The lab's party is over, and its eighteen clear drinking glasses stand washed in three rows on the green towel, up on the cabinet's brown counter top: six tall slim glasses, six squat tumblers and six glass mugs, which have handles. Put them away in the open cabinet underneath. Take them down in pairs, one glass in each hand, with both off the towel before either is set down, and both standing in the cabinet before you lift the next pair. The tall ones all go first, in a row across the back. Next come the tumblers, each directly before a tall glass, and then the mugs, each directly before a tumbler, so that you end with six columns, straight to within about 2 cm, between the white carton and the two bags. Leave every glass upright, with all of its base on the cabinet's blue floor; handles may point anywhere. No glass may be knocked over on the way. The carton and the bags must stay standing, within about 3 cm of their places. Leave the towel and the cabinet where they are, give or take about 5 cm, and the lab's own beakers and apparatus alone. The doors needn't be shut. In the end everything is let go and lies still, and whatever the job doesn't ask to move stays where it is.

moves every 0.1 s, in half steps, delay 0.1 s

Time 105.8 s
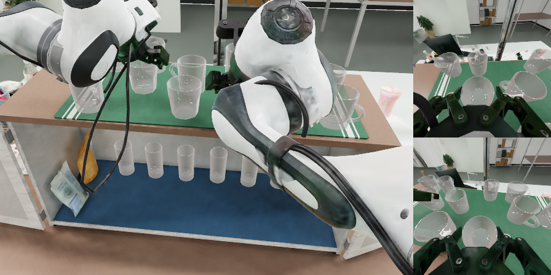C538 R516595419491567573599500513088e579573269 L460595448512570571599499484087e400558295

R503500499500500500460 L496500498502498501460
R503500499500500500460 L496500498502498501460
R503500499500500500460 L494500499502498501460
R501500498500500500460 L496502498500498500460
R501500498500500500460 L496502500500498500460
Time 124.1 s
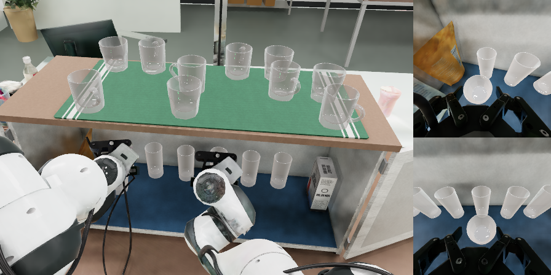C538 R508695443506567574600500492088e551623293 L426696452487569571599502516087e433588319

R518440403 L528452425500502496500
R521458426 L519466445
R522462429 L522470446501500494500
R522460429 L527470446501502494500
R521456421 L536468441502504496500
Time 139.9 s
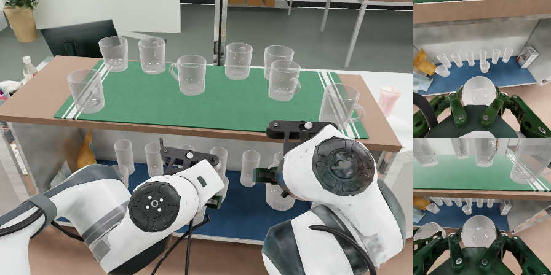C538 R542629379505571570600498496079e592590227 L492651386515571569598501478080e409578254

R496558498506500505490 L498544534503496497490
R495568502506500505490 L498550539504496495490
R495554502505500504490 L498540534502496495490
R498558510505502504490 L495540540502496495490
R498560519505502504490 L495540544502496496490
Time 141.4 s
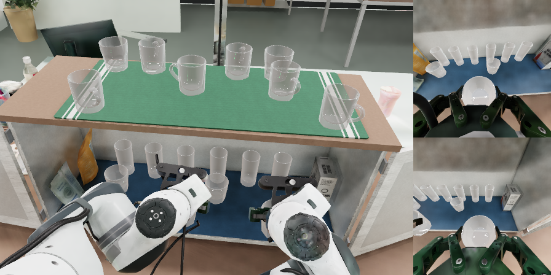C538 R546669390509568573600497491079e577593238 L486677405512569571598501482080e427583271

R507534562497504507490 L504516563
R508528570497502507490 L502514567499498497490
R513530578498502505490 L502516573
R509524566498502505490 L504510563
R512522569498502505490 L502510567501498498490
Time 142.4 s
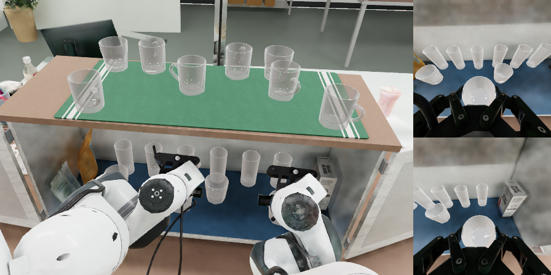C538 R557683413515569571598497482079e564592267 L482685425510570570599499487080e434586291

R517516578499502506490 L501514575
R514514570500502504490 L501512571
R512510565 L503510565
R506504553500502504490 L505510557505500502490
R502502545 L505508551505500502490
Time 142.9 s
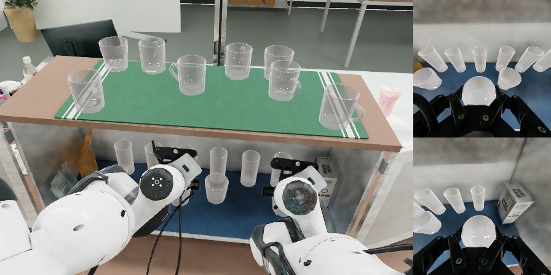C538 R562687424516569571598498479079e561593279 L480688433509571570599499488080e436588299

R500500539 L505506546505500502490
R499498535 L507504543
R501498531501500503490 L506502540
R501496531 L507502538
R502496529 L505502537
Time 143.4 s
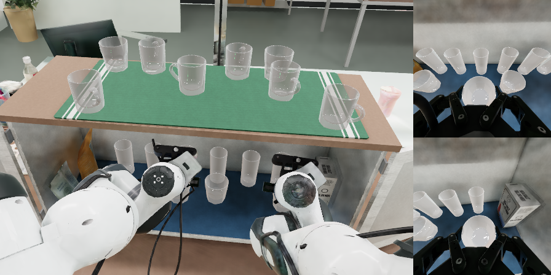C538 R564689430517570570597499478079e561593286 L480690437508571570599499489080e437590302

R501498531 L505502537
R501496527 L506500536
R498494523 L506498531
R498492519 L506498529
R495490515 L508498526
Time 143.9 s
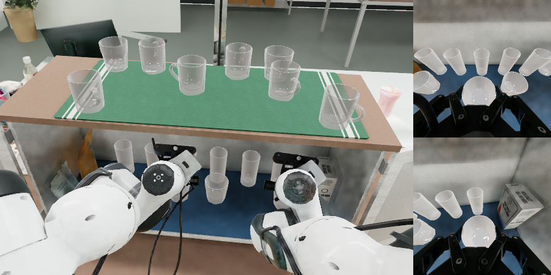C538 R565690432517570569597499477079e561594289 L479690439508571570599499490080e437590304

R496490514 L508498526
R496490514 L506498525
R496492514 L505498522
R498496510 L503500517
R499498506 L503500508
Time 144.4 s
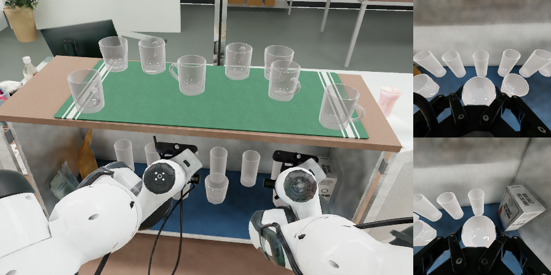C538 R564689433516570570598500478079e561594289 L480690442508570571599500488080e438592306

hold
hold
L500498496
L497498497
L497498497
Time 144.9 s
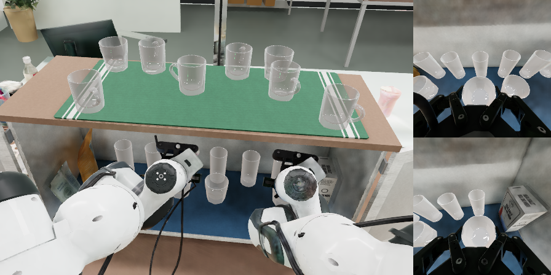C538 R564689434516570570598500478079e561594290 L481690443508569572599500488080e439593306

L498498495
L500498496
L500498496
L500498496
L498498495
L497498497
L497498497
L496498498
L496498498
L496498498
L496498498
L496498498
L496498498
R502508514 L499508513
R506518529 L500518529
R508530541 L502530538
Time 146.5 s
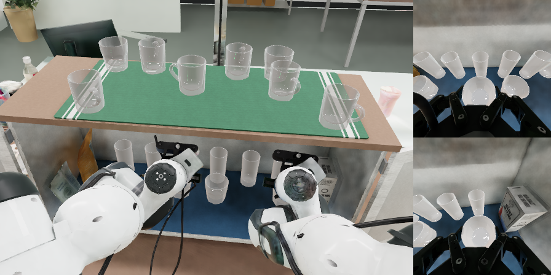C538 R564689434516569570598500478079e561594290 L481690443508569572599500488080e439593306

R511536547 L507538547
R510536546 L512540550
R506526536 L518534543
R500522524 L518534537
R495520515 L520534529
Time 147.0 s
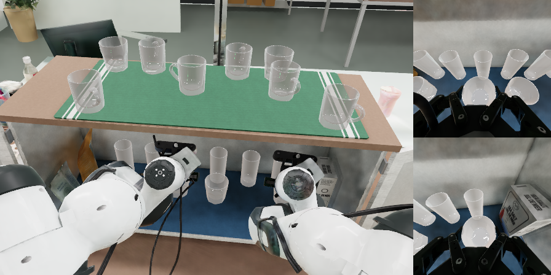C538 R567695440517569570597499477079e560597298 L479694447507571570599500490080e439595311

R493520510 L520534524
R493520510 L518534524
R495514511 L516530523
R497514512 L515530525
R497514512 L515530525
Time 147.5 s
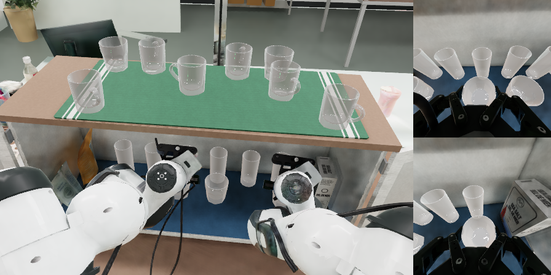C538 R567698441517569570597499477079e559599300 L479698448507571570599501489080e440597313

R495512511 L516526523
R495506511 L514522522
R493502510 L515518520
R494498508 L515516520
R494498508 L516516518
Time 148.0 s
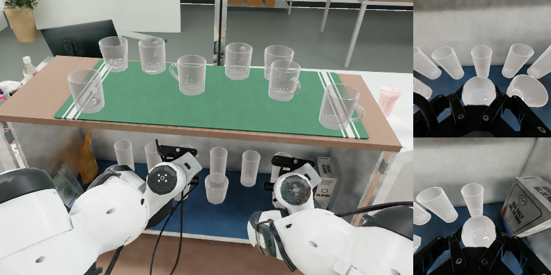C538 R567700441517569570597499477079e559601301 L479700449507571571599501488080e441599314

R495498506 L514516517
R495498506 L512514517
R497498503 L507512514
L505506509
R497498497
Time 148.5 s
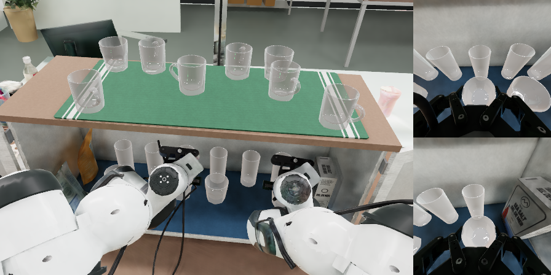C538 R567700443517569571598499478079e559601303 L481702451508570571599501488080e441601316

R497498497 L501496498
R498498495 L500496496
R498498495 L498496495
R498498495 L498496495
R500498496 L498496495
R502498496 L498498495
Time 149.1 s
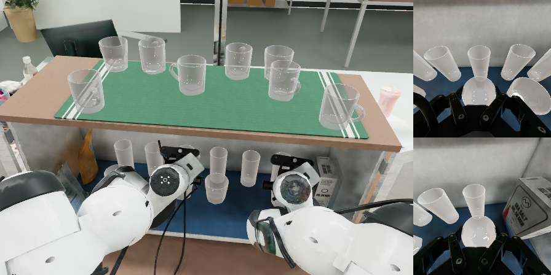C538 R566700443516569571598500478079e560601303 L481702452508569572599500488080e442602316

R502500496 L498498495
R504502495 L498498495
R504502495 L498498495
R504502495 L498498495
R503502497 L495498496
L495498496
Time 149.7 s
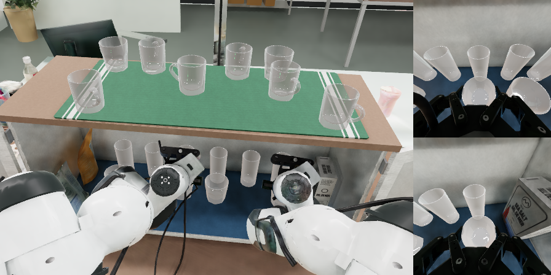C538 R566700443516569570598500478079e560600303 L482702451509569572599500488080e442602316

L495498498
L495498498
L495498498
L495500498
hold
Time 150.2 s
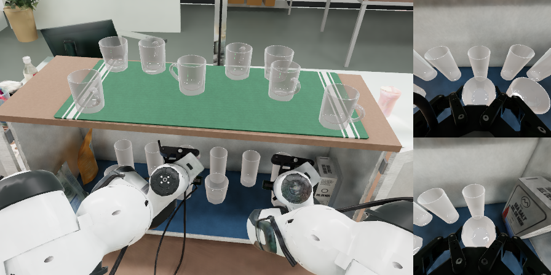C538 R566700443516569570598500478079e560600303 L481701451509569572599500489080e441602316

hold
hold
hold
hold
R501500498500502500514 L502500501500500500514
R501500498500502500509 L500500500500500500507
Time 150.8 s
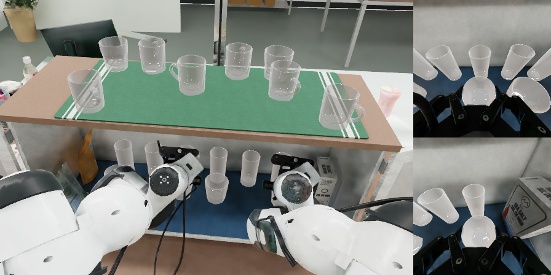C538 R566700443516569570598500478079e560600303 L481701451508570571599500489080e441601316

R501500498500502500509 L500500500500500500507
R501500498500502500507 L500500500500500500506
L501504498
R501502498 L499508497
R502504496 L499510497
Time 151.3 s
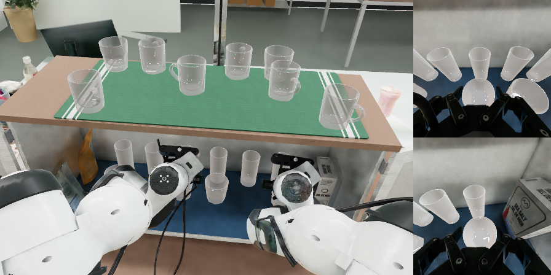C538 R566700443516569571598500478088e560600303 L481700451509569572599499489087e441601316

R503506497 L499510497
R503506499 L501508498
R502504501 L501508498
R501502503 L503506499
R500490491 L499490488
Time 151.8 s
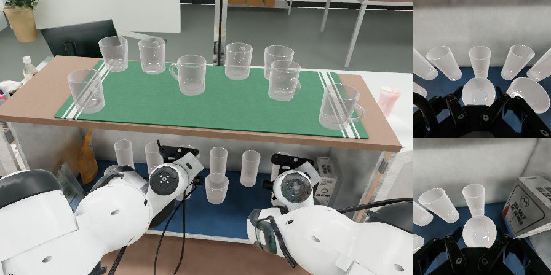C538 R566700442516570570597500477088e560599302 L481701451508570571599500489087e441601315

R496476480 L497476477
R490458458 L495452454
R484444440 L492430435
R475444425500496500500 L492426417
R469450418 L490432405
